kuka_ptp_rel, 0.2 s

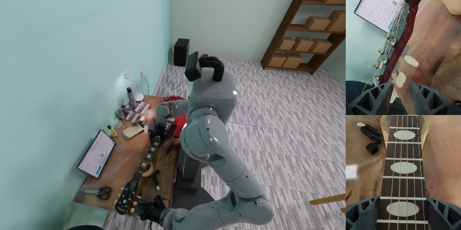R joints -107 -74 67 -117 -38 32 64, 249 18 72, 15 60 -79, 98 -22 2, 50. L joints 140 -68 -110 -93 35 -32 1, 254 371 61, 91 -17 -39, -42 -49 -76, 21. Camera 57 436 902, 11 -65 -75, -98 -17 0

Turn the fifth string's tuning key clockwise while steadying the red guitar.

R: GRIP(8.5)
L: PTP_REL {A1 0.06, A2 0.13, A3 0.05, A4 -0.03, A5 -24.92, A6 2.71, A7 -12.62}
L: GRIP(21.7)
